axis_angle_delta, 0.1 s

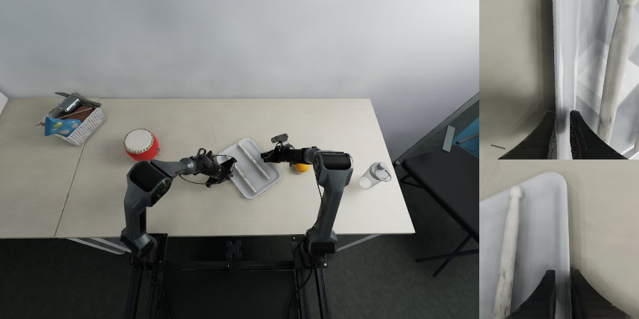R 407 -150 16, 35 69 -64, 52 -71 -47, 13. L 301 11 17, 19 -47 -86, 52 -70 50, 10. Camera -138 -23 999, 47 -1 -88, 1 -100 2

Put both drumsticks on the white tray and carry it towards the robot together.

right position: 0.1 0.2 -0.2; rotation: -0.42 -0.56 0.72 1.5; gripper: 0.0
left gripper: 0.0
